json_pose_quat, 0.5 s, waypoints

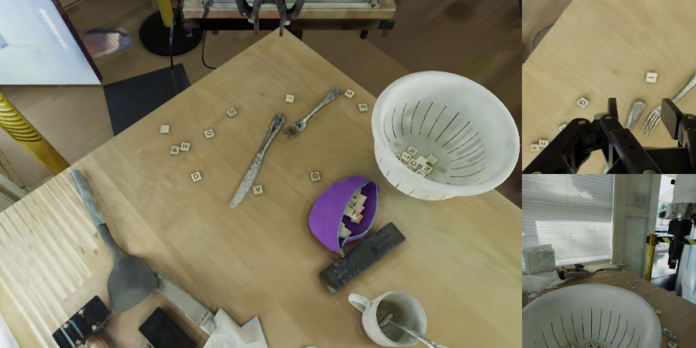R 383 -67 185, 6 0 -100, 10 99 0, 46. Camera 975 -79 721, -44 0 -90, 0 100 0
{"arm": {"position": [0.383, -0.067, 0.185], "rotation": [0.029, 0.051, 0.998, 0.000], "gripper": 0.046}}

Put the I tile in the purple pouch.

{"arm": {"position": [0.419, -0.013, 0.044], "rotation": [-0.002, 0.095, 0.995, 0.000]}}
